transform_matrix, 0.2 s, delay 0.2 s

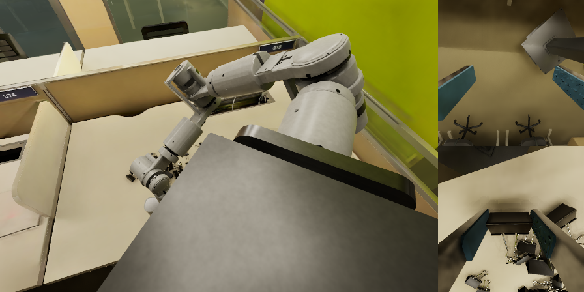R 297 -212 37, 0 0 -100, 88 48 0, 48. L 414 411 400, -4 -5 -100, -66 -74 6, 94. Base. Head -63 52. Camera 28 -58 861, 29 -53 -80, -89 -45 -2
right matrix: -0.478 0.878 0.001 0.297 0.878 0.478 0.001 -0.212 0.000 0.001 -1.000 0.037; gripper: 0.048
left matrix: 0.746 -0.664 -0.036 0.414 -0.665 -0.745 -0.048 0.411 0.005 0.060 -0.998 0.400; gripper: 0.094
base: 0.000 0.000 0.000
head: -1.100 0.906

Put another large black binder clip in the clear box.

right matrix: -0.485 0.874 0.001 0.291 0.874 0.485 0.004 -0.203 0.003 0.003 -1.000 0.054; gripper: 0.038
left matrix: 0.746 -0.665 -0.038 0.414 -0.666 -0.745 -0.049 0.411 0.005 0.062 -0.998 0.400
head: -1.099 0.906
